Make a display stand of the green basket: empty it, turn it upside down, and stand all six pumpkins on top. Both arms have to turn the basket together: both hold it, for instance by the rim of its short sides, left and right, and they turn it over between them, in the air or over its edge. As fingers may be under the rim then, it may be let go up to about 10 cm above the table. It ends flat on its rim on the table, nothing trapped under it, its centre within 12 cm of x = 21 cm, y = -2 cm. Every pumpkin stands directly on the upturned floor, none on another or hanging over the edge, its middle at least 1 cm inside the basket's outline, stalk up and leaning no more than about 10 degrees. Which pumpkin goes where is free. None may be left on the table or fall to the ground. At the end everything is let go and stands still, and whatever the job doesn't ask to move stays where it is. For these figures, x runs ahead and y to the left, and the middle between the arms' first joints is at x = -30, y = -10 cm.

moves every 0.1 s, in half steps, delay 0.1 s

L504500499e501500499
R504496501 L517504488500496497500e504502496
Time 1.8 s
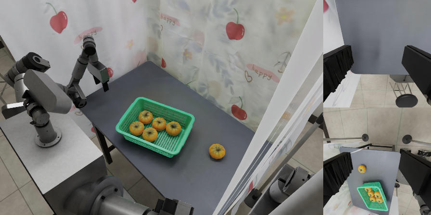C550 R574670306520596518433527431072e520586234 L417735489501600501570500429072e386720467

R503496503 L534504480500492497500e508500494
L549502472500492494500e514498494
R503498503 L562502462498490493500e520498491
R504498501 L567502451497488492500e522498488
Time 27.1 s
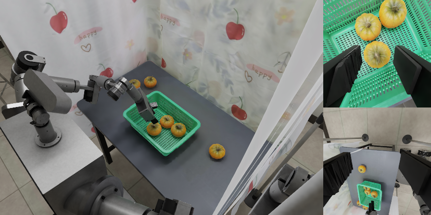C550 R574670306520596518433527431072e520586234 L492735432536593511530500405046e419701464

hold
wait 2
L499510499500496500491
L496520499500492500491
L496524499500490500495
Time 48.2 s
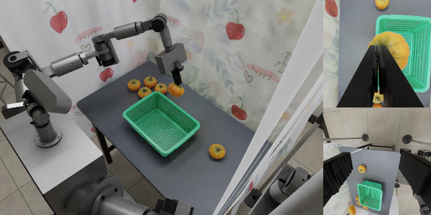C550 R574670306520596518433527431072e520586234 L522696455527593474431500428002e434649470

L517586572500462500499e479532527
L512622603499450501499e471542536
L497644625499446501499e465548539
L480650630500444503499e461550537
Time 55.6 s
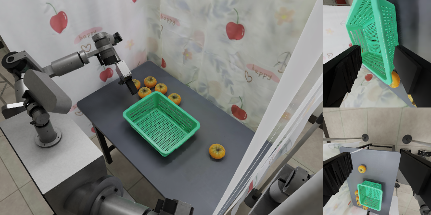C550 R574670306520596518433527431072e520586234 L465731473551559437473580553046e437643466

L494498497487476510500e497492503
L499500499496492504500e499496501
hold
hold
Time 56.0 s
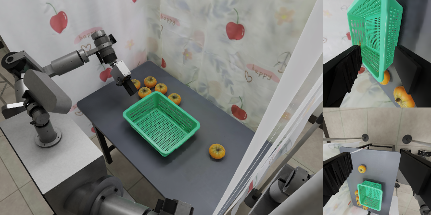C550 R574670306520596518433527431072e520586233 L463731472557557441460582541046e437641466

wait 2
R508486500503500497500e500506492
R530450495507500490500e502524472
R558406486514504480500e509546448
R574372472521508473500e514566433
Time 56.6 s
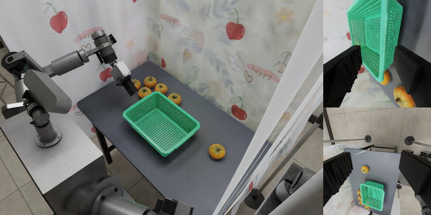C550 R579662304526594521434533432072e520589229 L463731472557557441460582541046e437641466

R577356449526514473500e519578429
R568362429531520477500e523584436
R552384420531520482500e524582446
R537416427527518490500e523566461
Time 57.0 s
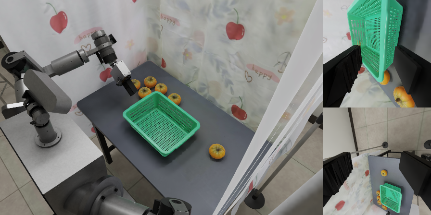C550 R594635292545583533435555448072e524604217 L463731472557557441460582541046e437641466

R522452452518512495500e517542480
R507482481507504498500e507516493
R500496497
hold
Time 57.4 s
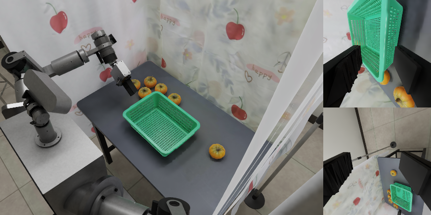C550 R598626283550578537434562459072e527612212 L463731472557557441460582541046e437641466

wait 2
R496482490501502496500e493498499
R484430462503510486500e470492496
R458368426507520473500e441484498
R416322400511528463500e411482497
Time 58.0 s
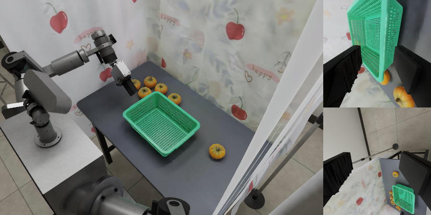C550 R595616278557574536436567463072e522611212 L463731472557557441460582541046e437641466

R366304382515534456500e390482502
R315316380519534454500e376488508
R276348392523530456500e369496515
R259390415523526459500e370504525
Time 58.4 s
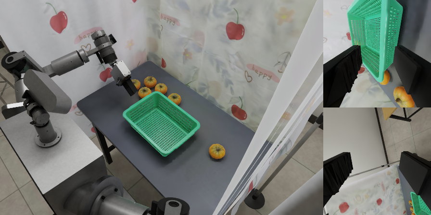C550 R564578253584549526454587486072e500608213 L463731472557557441460582541046e437641466

R264434442522518466500e379510530
R294472466518512473500e397514532
R344496483512508479500e424516527
R408502495507504487500e455510518
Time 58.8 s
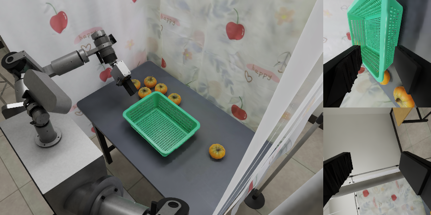C550 R518566242595525519474597504072e477610218 L463731472557557441460582541046e437641466

R465500499e482504507
R494500500
hold
hold
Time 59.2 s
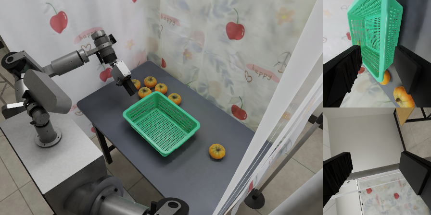C550 R510566241596520519478597507072e472611220 L463731472557557441460582541046e437641466

hold
R497494509499498499500e500494506
R491478530494494497500e500478517
R483458561491490494500e501456534
R479442594487486493500e502436552
R477434625480478495500e504422571
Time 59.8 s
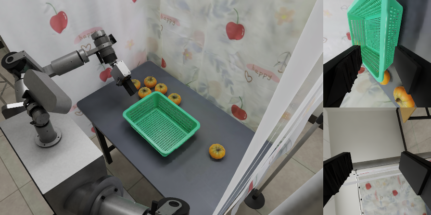C550 R508560250596518523481598501072e472605225 L463731472557557441460582541046e437641466

R477436653477472498500e509414589
R482446677477468503500e515414606
R487462695475464512500e519418621
R495484707473462519500e525426635
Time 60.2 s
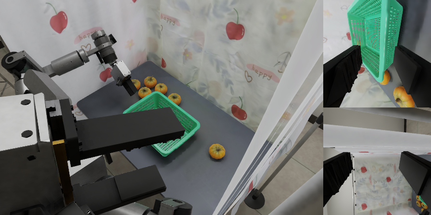C550 R503548283589523540483597482072e475588245 L463731472557557441460582541046e437641466

R504506712474462527500e534438641
R512530706472464537500e537452646
R521554698472466543500e539468644
R525574685473472549500e546482634
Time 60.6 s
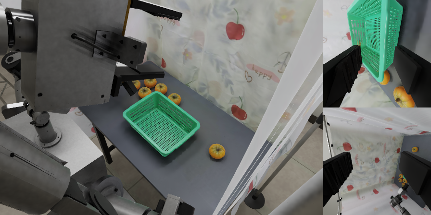C550 R504550327567550555471586458072e481576274 L463731472557557441460582541046e437641466

R528584661474478550500e539496629
R525592641475484549500e539506615
R523590614478488546500e534512597
R521582587479492539500e525516577
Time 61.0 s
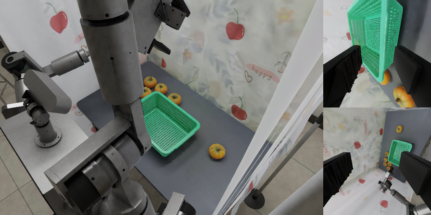C550 R509567359535578552452563439072e490575298 L463731472557557441460582541046e437641466

R514564561485496530500e521514553
R509538534492498517500e508510532
R502514513497498506500e499504513
R500504503
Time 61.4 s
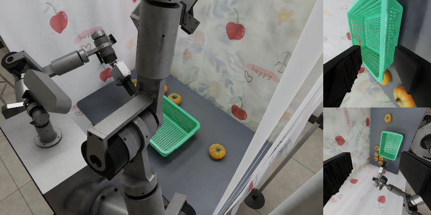C550 R512578370519587545443547433072e494578309 L463731472557557441460582541046e437641466

hold
hold
hold
hold
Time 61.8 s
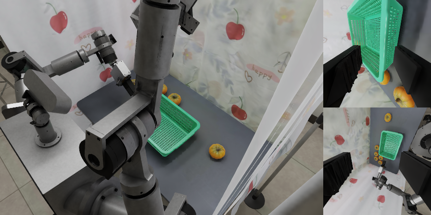C550 R512579370518587546444547432072e493578310 L463731472557557441460582541046e437641466

R500504508500500503500e509500503
R505518532499498513500e514504520
R511540563499496527500e523514542
R520564592499498538500e524526562
R528590613498502551500e531536577
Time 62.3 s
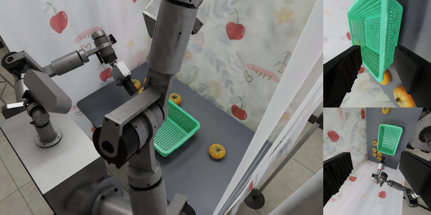C550 R513584379506589546439540431072e497580316 L463731472557557441460582541046e437641466

R533618624495506562500e541550587
R542644627494514569500e546562594
R552672622491524575500e548576594
R559704609484534579500e554588591
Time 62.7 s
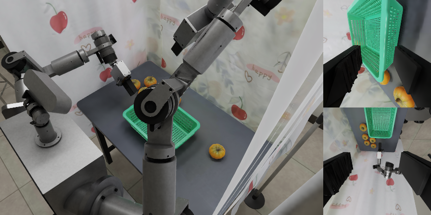C550 R521610405468583546423506436072e505591334 L463731472557557441460582541046e437641466

R560732585479544580500e554598585
R558754556473552577500e549606575
R550770523466556573500e548610563
R537774488462558566500e545612552
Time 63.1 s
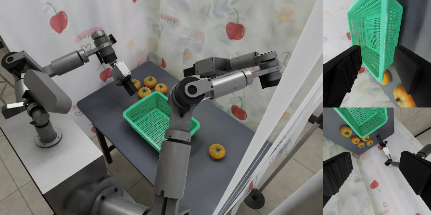C550 R533659422442564550419451468072e515611350 L463731472557557441460582541046e437641466

R520764456459558560500e537608539
R502742432457556550500e532600528
R487712418458548540500e523588519
R479668418465538533500e521574512
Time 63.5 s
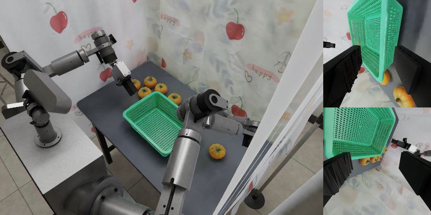C550 R537712412441556558443420518072e522632358 L463731472557557441460582541046e437641466

R479620432474528525500e516554507
R486568456483516514500e509532503
R494524483493506504500e503512500
R499506496
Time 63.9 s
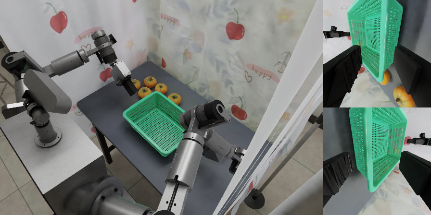C550 R534734401442557559460418540072e525643360 L463731472557557441460582541046e437641466

hold
hold
hold
R499510501504500504463 L501512499497500497488
R499522501506500508463 L504522496494500494488
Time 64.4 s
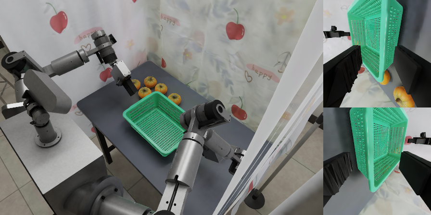C550 R533734401442556559461417540060e525643360 L464731472557557441461582541042e437642466

R501518499503500506487 L501516496
R501506499 L503516497497500497500
L506524494496500496500
L501518496
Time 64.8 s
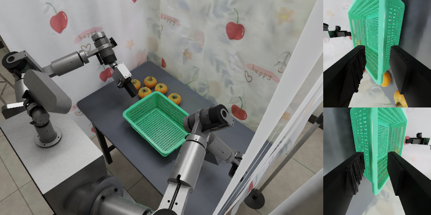C550 R533737400441554560463416539035e528647359 L465734471559553439463585538035e436645469

R499512501503500503500 L503516497497500497500
R499522501507500507500 L506522494496500496500
R499518499504502504500 L501516496
R494514506510502510500 L506512491490500490500
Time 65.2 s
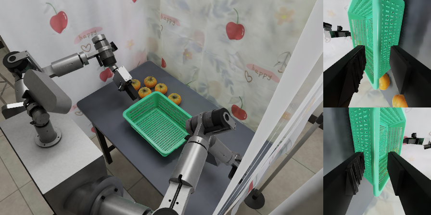C550 R533739401440550562465413536035e530651359 L465739470560550438465587536035e434650471

R486512514519500518500 L514512486483500481500
R489516509513500515500 L510514487484500485500
R489512509516500518500 L508510489481500485500
R488508513523500522500 L514508486477500478500
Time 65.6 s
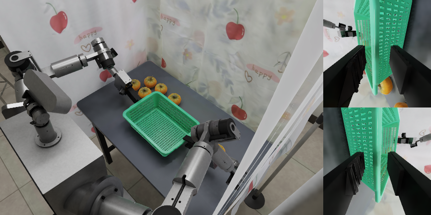C550 R530741403435536567475407526035e535660357 L468741468565536433475593527035e430659476

R490510510524500524500 L510508487476500476500
R490504510524500524500 L508504489476500476500
R493504504523502525500 L504502493476500476500
R496502501523502525500 L501500496474500478500
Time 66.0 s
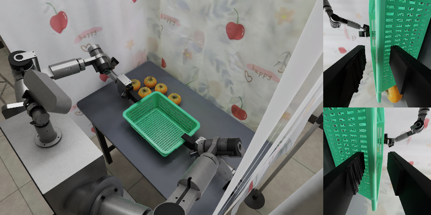C550 R528741406430511571492401507035e541674351 L471741465569512428493599509035e422672482

R499504499513500512466 L499502499484498488466
R501504496503500503466 L497504500497498497466
R500500500500500500492 L500500500500500500491
R500500500500500500495 L500498500500500500495
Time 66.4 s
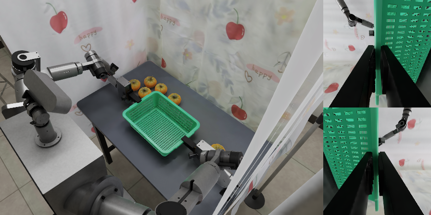C550 R528742406430499572501400500006e543682347 L471742465570500428500600500007e416681484

R500500500500500500495 L500500500500500500495
R500500500500500500495 L500500500500500500495
R500486500 L500486500
R500472500 L500472500
R500456500 L503456500
R500448500 L503448500
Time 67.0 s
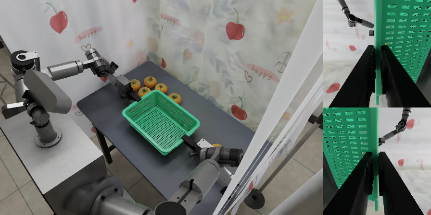C550 R527738406430499572501400500006e543678349 L471738465570500428500600500007e418677484

R500444503 L501444501
R500442503 L501442501
R500464503 L501466501
R501490501 L501490501
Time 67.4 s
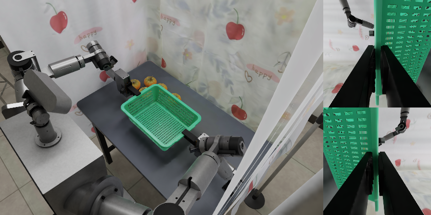C550 R528727406430499572501400500006e542669352 L471727465569499428500600500007e422667484

hold
hold
R500500500517500483495 L500500500517500483495
R500500500533500465495 L500500500533500465495
R500502500549500450495 L500500500550500448495
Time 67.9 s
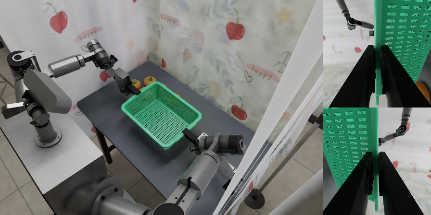C550 R528726406430499571491401490006e541668353 L471726465569499428510599509007e423666484

R500500500561500437495 L500500500562500435495
R500500500568500429495 L501500499568500429495
R497502500571500427495 L500500500571500427495
R497502500571500427495 L500500500572500425495
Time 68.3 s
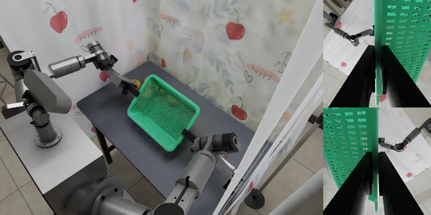C550 R528726406430500571448432448006e537671354 L471726465569499428554567551007e424667482

R500502500571500427495 L500502500572500425495
R500500500571500427495 L500502500571500427495
R497500500571500427495 L500500500571500427495
R499502499572500425495 L500500500572500425495
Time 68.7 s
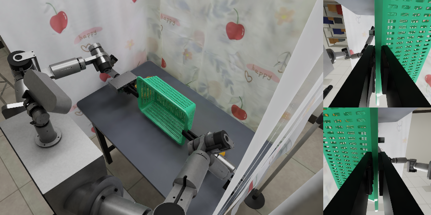C550 R528726406430500571429506430006e533676354 L471726465569500428572494569007e425668481

R499502499572500425495 L500500500572500425495
R500500500571500427495 L500500500571500427495
R500502500571500427495 L499500499571500427494
R499502499567500431495e494504500 L499500499568500429495
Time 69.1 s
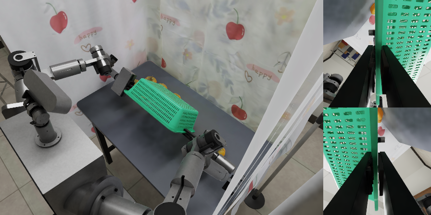C550 R528726406430500572453576455007e528680354 L471726465569499428547424545007e426670479

R499502499562500435495e500496503 L500500500564500434495
R500500500550500448495 L500500500550500448494
R500500500539500460495 L500502500539500460494
R500500500521500478495 L500500500521500478494
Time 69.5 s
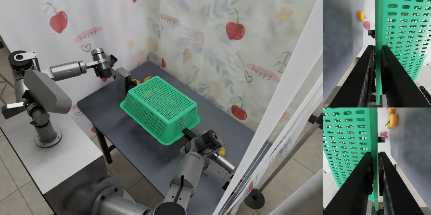C550 R528726406430500572494600494007e528681353 L471725465569499428505400506007e427671477

R500500500504500496495e506490503 L499500499504500496494
Re506488503
hold
hold
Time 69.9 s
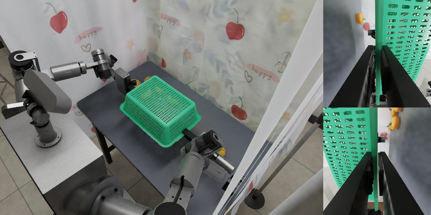C550 R527726406430500572500600500007e528681353 L471726465569499427500400501007e427672476

hold
R500512500 L500510500
R500522500 L500522500
R499526499 L500528500
R499526499e520502494 L500526500
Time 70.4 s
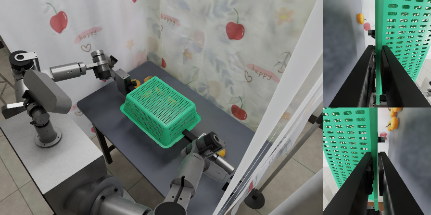C550 R528729406430500572500600500007e529683352 L471728465569499427499400500007e426674476

R500526500e523500494 L500526500
R503524500 L500526500
R500524500 L499526499
R500526500 L499526499
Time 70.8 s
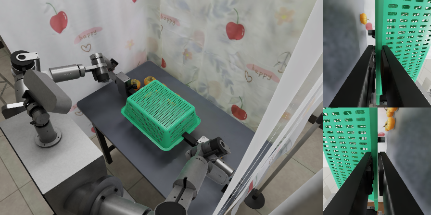C550 R528734406430500572500600500007e532685350 L471734465569499427499400500007e424679477

R500526500 L500526500
R500526500 L500526500
R499526499 L499526499
R500526497 L499526499
